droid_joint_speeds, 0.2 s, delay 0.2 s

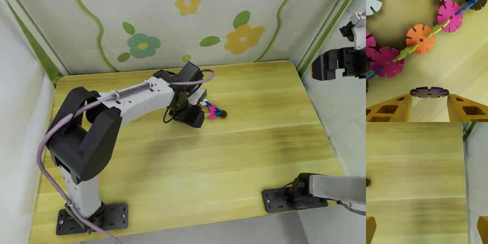R joints -13 77 97 -84 -5 -12, 270 -358 303, 45 -1 -89, 0 -100 1, 94. L joints -44 111 79 -41 16 -14, 273 -13 61, 0 -39 -92, -53 -78 33, 31. Camera -53 84 726, 44 -8 -90, -10 -99 5

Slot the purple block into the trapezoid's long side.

[0.00, 0.00, 0.00, 0.00, 0.00, 0.00, 0.00, 0.01, 0.07, -0.04, 0.45, 0.14, 0.46, 0.70]
